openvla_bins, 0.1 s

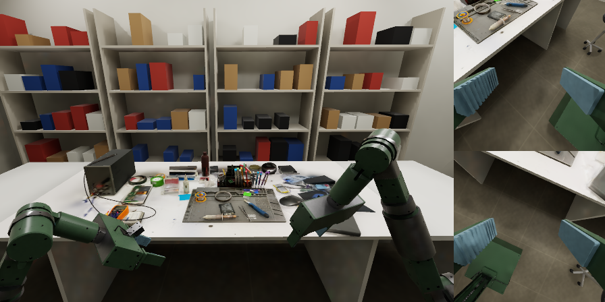R 207 221 564, -17 74 65, 91 -13 39, 86. L -204 269 585, 54 52 66, 66 24 -72, 86. Base. Camera 594, 0 -95 -32

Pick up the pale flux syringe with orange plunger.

128 128 128 128 128 128 253 128 128 128 128 128 128 255 132 129 128
